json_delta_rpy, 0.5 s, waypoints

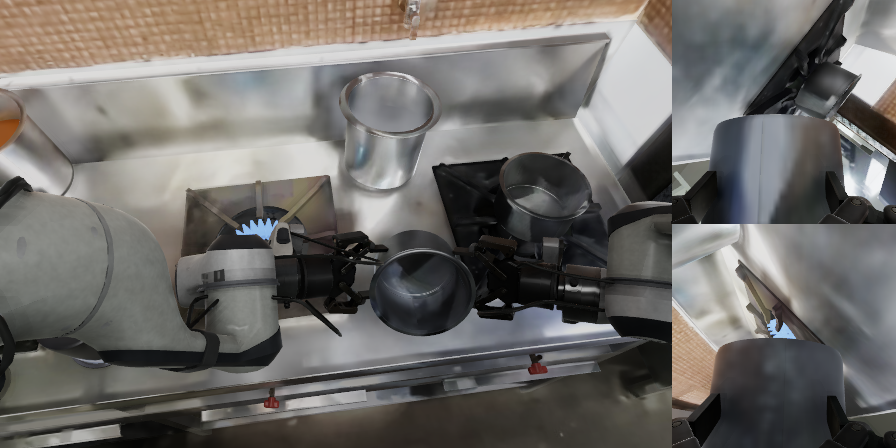R 430 -225 159, 38 84 -40, -65 -7 -76, 87. L 442 -94 159, 18 -92 -34, 64 -16 75, 88. Camera 124 10 855, 52 -3 -85, -6 -100 0

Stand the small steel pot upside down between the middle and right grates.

{"right": {"position": {"x": 11.7, "y": 41.8, "z": 32.1}, "rotation": {"roll": 5.6, "pitch": -23.6, "yaw": 12.1}}, "left": {"position": {"x": 7.1, "y": -22.7, "z": 30.3}, "rotation": {"roll": -8.8, "pitch": -23.7, "yaw": -13.2}}}
